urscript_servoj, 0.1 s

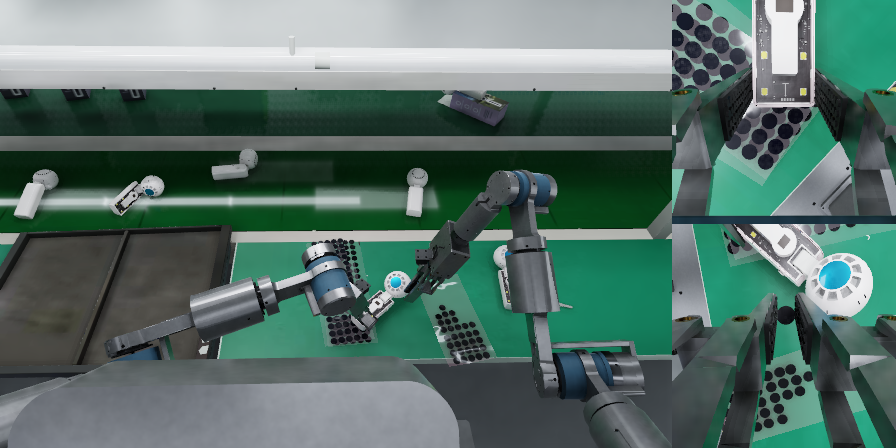R joints 147 -80 -97 -64 31 117 -72, 513 -231 106, 3 29 -96, 99 -12 -1, 14. L joints -130 -115 160 -58 -24 75 -25, 486 -121 42, 20 -27 -94, -74 -67 4, 45. Camera -8 -28 940, 66 -3 -75, -3 -100 2
servoj([2.5617, -1.4045, -1.6961, -1.1224, 0.5496, 2.0362, -1.2484]) # right
rq_move(217) # right
servoj([-2.2641, -1.9998, 2.7980, -1.0067, -0.4127, 1.3086, -0.4326]) # left
rq_move(133) # left

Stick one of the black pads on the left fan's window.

servoj([2.5655, -1.4105, -1.6995, -1.0805, 0.6024, 2.0137, -1.3642]) # right
rq_move(231) # right
rq_move(164) # left
